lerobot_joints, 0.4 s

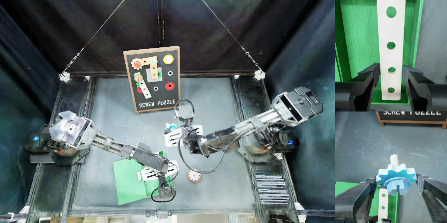R joints 20 0 8 -44 72 108, -14 -41 243, 54 43 -73, 33 -90 -28, 53. L joints -18 31 -12 0 71 56, -145 9 58, 0 0 -100, 26 -97 0, 30. Camera -286 -20 962, 44 -1 -90, -1 -100 0
{"right_j1.pos": 20.5, "right_j2.pos": -0.4, "right_j3.pos": 7.9, "right_j4.pos": -44.0, "right_j5.pos": 72.4, "right_j6.pos": 107.9, "right_grip.pos": 90, "left_j1.pos": -18.2, "left_j2.pos": 30.8, "left_j3.pos": -11.8, "left_j4.pos": 0.1, "left_j5.pos": 71.3, "left_j6.pos": 55.6, "left_grip.pos": 50}

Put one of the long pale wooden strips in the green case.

{"right_j1.pos": 20.5, "right_j2.pos": -0.5, "right_j3.pos": 7.9, "right_j4.pos": -44.0, "right_j5.pos": 72.4, "right_j6.pos": 108.1, "right_grip.pos": 20, "left_j1.pos": -19.1, "left_j2.pos": 30.6, "left_j3.pos": -11.9, "left_j4.pos": 0.0, "left_j5.pos": 71.5, "left_j6.pos": 55.8, "left_grip.pos": 0}
